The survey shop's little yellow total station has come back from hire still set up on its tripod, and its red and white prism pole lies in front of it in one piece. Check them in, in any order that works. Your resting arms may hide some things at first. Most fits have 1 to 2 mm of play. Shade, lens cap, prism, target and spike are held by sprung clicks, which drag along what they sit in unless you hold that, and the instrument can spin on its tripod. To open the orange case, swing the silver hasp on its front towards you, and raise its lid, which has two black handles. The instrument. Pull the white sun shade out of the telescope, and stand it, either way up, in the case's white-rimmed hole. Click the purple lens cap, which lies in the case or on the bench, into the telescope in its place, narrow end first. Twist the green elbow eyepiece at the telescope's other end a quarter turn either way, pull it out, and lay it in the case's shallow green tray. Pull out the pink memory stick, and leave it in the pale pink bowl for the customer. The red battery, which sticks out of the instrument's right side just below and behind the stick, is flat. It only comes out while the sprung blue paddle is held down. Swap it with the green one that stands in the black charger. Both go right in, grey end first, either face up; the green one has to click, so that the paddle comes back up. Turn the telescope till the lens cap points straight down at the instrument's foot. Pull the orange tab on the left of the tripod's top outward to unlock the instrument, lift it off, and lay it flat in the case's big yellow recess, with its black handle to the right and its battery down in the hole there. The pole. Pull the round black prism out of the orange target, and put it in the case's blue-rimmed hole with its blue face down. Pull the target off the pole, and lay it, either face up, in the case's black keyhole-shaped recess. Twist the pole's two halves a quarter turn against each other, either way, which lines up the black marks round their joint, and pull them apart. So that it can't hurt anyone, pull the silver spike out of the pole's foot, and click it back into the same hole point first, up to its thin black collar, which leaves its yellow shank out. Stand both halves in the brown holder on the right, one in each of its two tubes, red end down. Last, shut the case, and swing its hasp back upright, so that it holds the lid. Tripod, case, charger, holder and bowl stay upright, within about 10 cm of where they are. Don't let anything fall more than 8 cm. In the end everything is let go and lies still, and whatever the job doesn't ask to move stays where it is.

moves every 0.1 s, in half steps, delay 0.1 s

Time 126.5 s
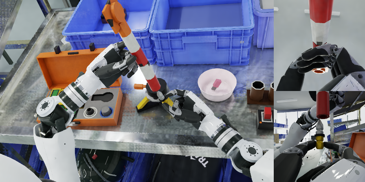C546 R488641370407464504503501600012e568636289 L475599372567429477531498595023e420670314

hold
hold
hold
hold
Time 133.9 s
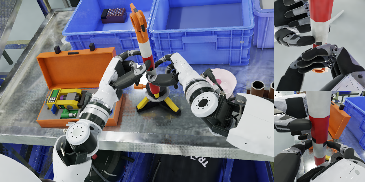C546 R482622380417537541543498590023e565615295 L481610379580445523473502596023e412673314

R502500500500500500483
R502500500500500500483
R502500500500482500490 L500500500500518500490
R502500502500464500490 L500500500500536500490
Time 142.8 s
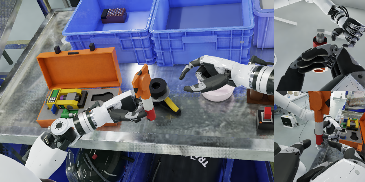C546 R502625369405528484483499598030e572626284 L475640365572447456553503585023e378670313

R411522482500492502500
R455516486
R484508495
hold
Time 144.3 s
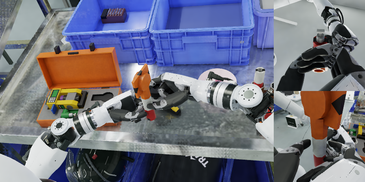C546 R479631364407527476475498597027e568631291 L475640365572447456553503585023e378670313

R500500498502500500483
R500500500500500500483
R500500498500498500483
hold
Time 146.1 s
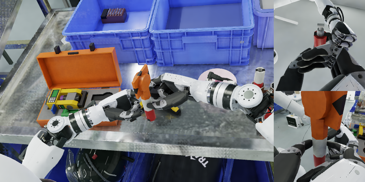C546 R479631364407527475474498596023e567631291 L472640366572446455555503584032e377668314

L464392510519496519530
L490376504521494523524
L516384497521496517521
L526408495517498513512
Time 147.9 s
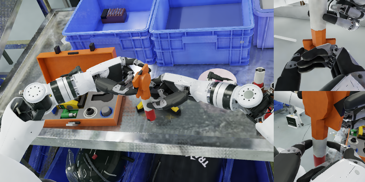C546 R479631364407527475474498597023e567631291 L475613365583469453549500587060e376649325

L498502498498500500460
L498502500498500500460
L500500500500502500460
R500506500 L500490500
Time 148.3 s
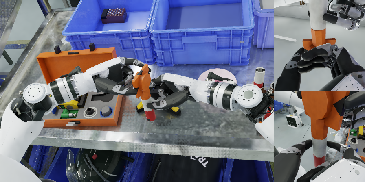C546 R479631364407527475474498596023e567631291 L475613365583469453549500587060e376649325

R500514502 L500480498
R500522502 L500472500
R502530502 L500466500
R500522500 L500474498
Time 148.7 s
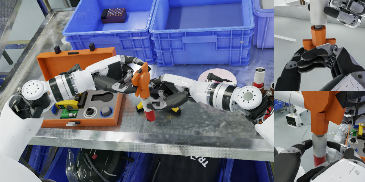C546 R478632364407527475474497596023e567631291 L475611365583469453550501587060e376648326

R500510500 L500488498
R500506500 L500494500
R500504498 L500494500
R500504498 L500494500
R500504500 L500494500
L500494500
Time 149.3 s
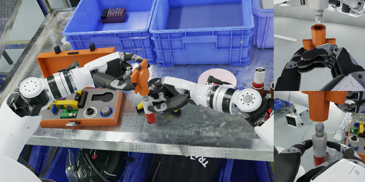C546 R479635364407527475474498596023e567632290 L475609364582469453550500587060e377646327

hold
hold
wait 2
R524504495
R548506490
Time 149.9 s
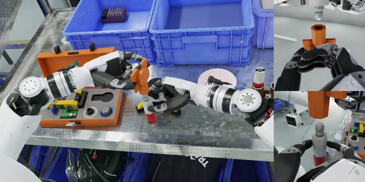C546 R479635365407527475474498597023e567632290 L475608364582469453550500587060e377646327

R576504498500510500490
R588502506500518500490
R611500515500528500490 L481524521507494522490
R629500520498538500490 L462546542514490543490
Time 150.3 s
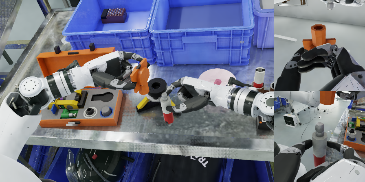C546 R492636364405527482480498598023e572631282 L475609365583471452550501587060e376644327

R638498529498548500490 L445556561521486555490
R636500533500550498490 L445558561523486557490
R632498536500552498490 L443558561523486559490
R630498538498554500490 L445558561521486559490
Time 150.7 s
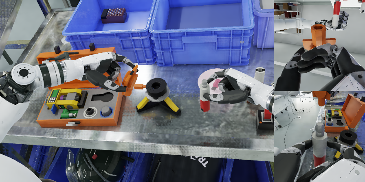C546 R518635371404527512512498599023e578628270 L466621375590510458541506591060e370630328

R628498536500554500490e510496459 L445556561521486559490
R628498536500554500490e507500470 L445558559521488559490
R624514534496552500490 L445558559521488557490
R622508536496552500490 L447558559521488557490
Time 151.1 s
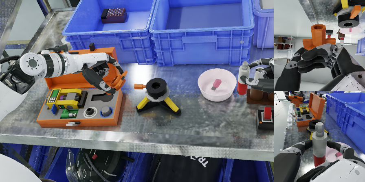C546 R540633378414526544545497589023e579626263 L456632386582548469531508595060e370618328

R616494544500556502490 L451560556521488559490
R608494549500558502490 L451560556521488559490
R564512541502542502490 L451566554521488559490
R528530533502528500490 L449572557521488559490
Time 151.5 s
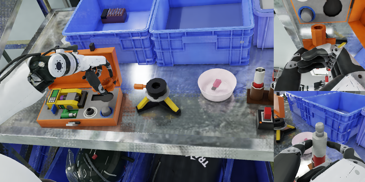C546 R566635388441527576579499561023e579627264 L444646399553584487519503598060e378610330

R505530518500512502490 L468576538514494539490
R496514506 L485576517507496520490
L492550506502498508490
L498522498
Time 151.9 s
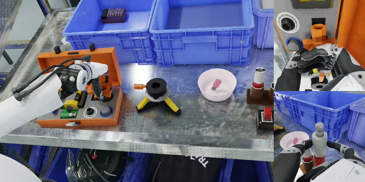C546 R568639391448526581584499554023e578630268 L439659406532595497513498599060e384611332

hold
hold
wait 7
R500504498 L500506502
R500510494498500500490 L502510502498500502490
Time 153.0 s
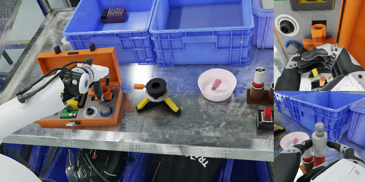C546 R568639391448526581584499554023e578630268 L439661406531595498514498599060e384612332

R502526496 L502518500
R504536498 L504520498
R504536498 L502520500
R500530500 L502518500
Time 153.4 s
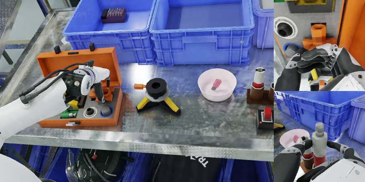C546 R568642390447526581584499555023e578631267 L439663406531595497513499599060e385613333

R500524500 L504510498
R500524500 L502508498
R500516500 L502508498498500500517
R500508500 L502508498498502500517
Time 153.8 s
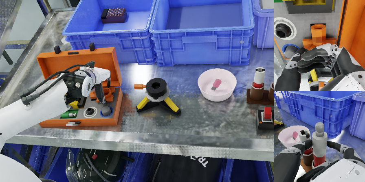C546 R568647390447526581584500555023e578632267 L439664406531595498514498599060e385614333

L502508496498502500514
L500504498498500500505
hold
hold
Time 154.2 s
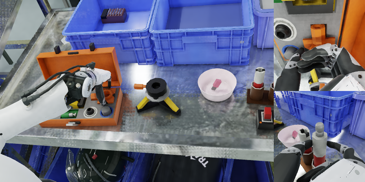C546 R568648390447526581584500555023e578633267 L439665406531595497514499599065e385614333

hold
L502486498
L504470498
L506460502
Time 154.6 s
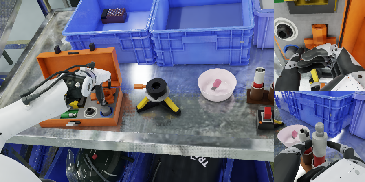C546 R568648390448526581584499554023e578633267 L439665406530595496514500599066e385614333

L506460502
L504476502
L502488502
L502496502
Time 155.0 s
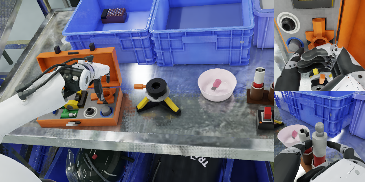C546 R568648390448526581584499554023e578633267 L439659406530595496514500599066e386610332

L502496502
L502496500
hold
hold
hold
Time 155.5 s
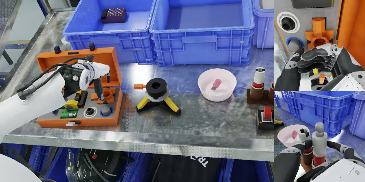C546 R568648390448526581584499554023e578633267 L440659406530595496514500599066e385610332

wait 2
R500514500 L496486506515516511500
R500528500 L495474512529532525500
R502532500 L489468515536538530500
R502526500 L487468515536538532500
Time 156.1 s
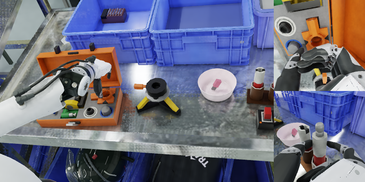C546 R568650390447526581584499555023e578634267 L440656407523597503526491596066e383609332

R502514500 L487466515536538532500
R500506500 L487466513536538530500
R502500500500500500520 L487468513536538530492
R502498500500500500520 L485470515536538530492
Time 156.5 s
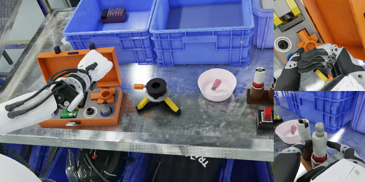C546 R568654390448527581584499555023e577635267 L438649410503596528559476577066e376605328

R500498500500500500516 L487470515536538532488
R500498500500500500505 L485470515536538532491
R511494483 L487468513534538530489
R522488467 L485468515534536530493
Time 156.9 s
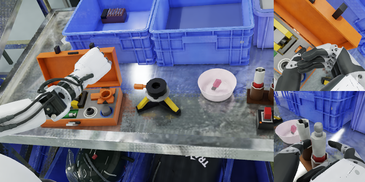C546 R568654390448527581584500555030e577635267 L436643412494587550581475553055e370603325

R525480443500502500507 L487468515536538530489
R517476429500502500507 L485470517536538530493
R508470410498502498512 L481472525536536530492
R503466396498502496511 L481472531536536532495
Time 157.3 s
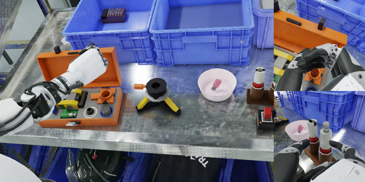C546 R569649379446525581583500555036e580627256 L435635416495567574597486518038e364602322

R503460392498502496514 L486488549523524523500
R505462392498502496511 L489502565511510512500
R506466410500504496509 L500512540502504506500
R508472428498504496505 L503512512e504516508
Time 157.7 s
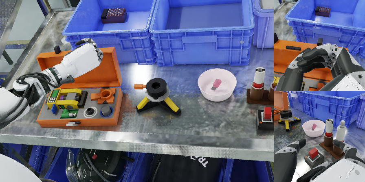C546 R567642359446525580583500556049e580612240 L432632426499555584600498503033e366603324

R506484460 L502506500e496512500
R507492484e492474490 L496506500
L494504500
R504512496 L496504500
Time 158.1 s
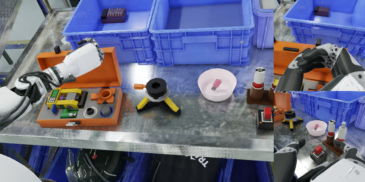C546 R568638353447526581584499555050e577604234 L433633426499555584600499502033e367605325

R502508498 L498504500
hold
hold
hold
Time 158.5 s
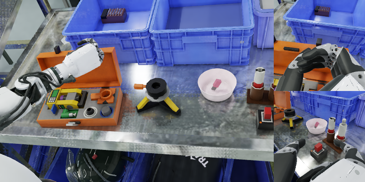C546 R568639352448527581584500555050e577604235 L432633426499555583600499502033e367605325

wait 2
R479506529491488482500
R459514556480476463500
R445526571476470459500
R440530575474468459500
R434526579474466459500
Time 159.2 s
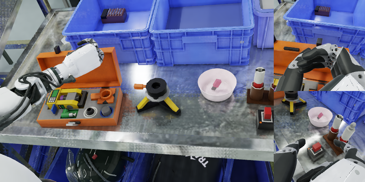C546 R562642362447553566572486568050e580613244 L432633426499555583600499502033e367605325

R428520584476466461500
R422506588480466463492
R418492590480464461492
R420480592482464459489
